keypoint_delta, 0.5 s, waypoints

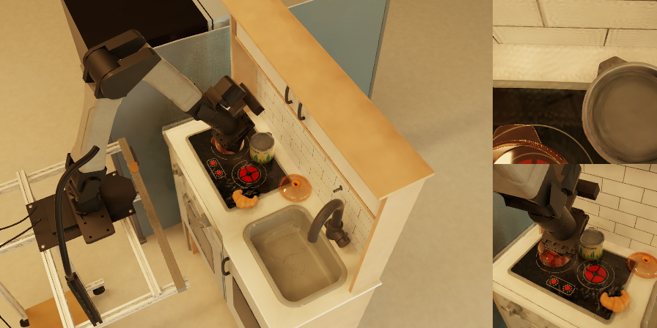R -33 1106 892, 48 84 27, 49 0 -87, 19. Camera 1139, 0 80 60, 100 0 0

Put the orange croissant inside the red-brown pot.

R488459470523478519527479511
